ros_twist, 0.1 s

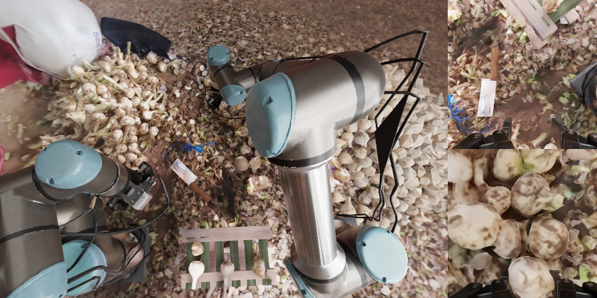R 596 -1 46, 0 0 -100, -62 78 0, 50. L 184 243 276, 0 0 -100, -78 62 0, 53. Camera 82 -5 893, 33 0 -94, -5 -100 -2

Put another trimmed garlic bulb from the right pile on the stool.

right_twist: {linear: {x: 0.000, y: -0.001, z: 0.057}, angular: {x: 0.00, y: 0.00, z: 0.00}}
right_gripper: {position: 0.010}
left_twist: {linear: {x: 0.000, y: 0.000, z: 0.000}, angular: {x: 0.00, y: 0.00, z: 0.00}}
left_gripper: {position: 0.053}
